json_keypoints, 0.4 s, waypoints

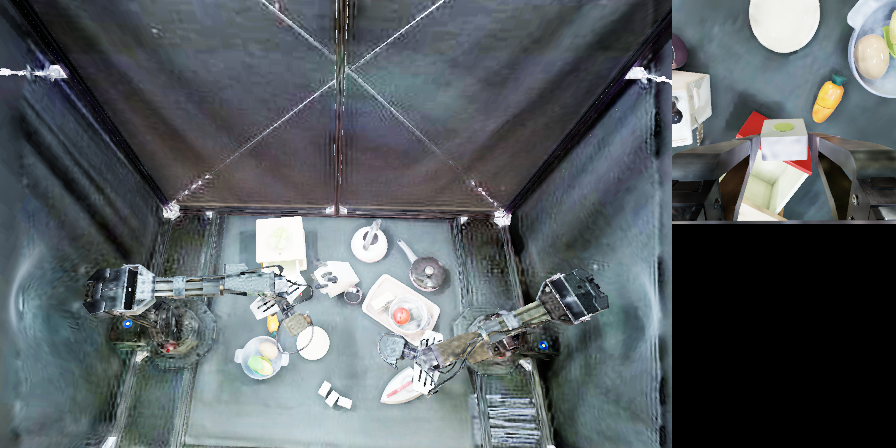R -97 -238 134, 0 0 -100, -95 31 0, 53. L 62 141 171, 6 -6 -100, -59 80 -9, 36. Camera -233 6 1242, 45 0 -89, 2 -100 1
{"right": {"points": [-97.2, -237.8, 254.5, -62.2, -249.4, 134.6, -131.4, -227.0, 134.3]}, "left": {"points": [55.2, 148.9, 290.9, 45.9, 163.7, 169.0, 78.6, 118.8, 173.8]}}

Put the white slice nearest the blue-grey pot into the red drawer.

{"right": {"points": [-97.1, -237.6, 254.3, -62.2, -249.3, 134.5, -131.1, -227.0, 134.1]}, "left": {"points": [159.5, 181.3, 286.8, 164.6, 179.3, 166.5, 167.9, 159.4, 168.7]}}
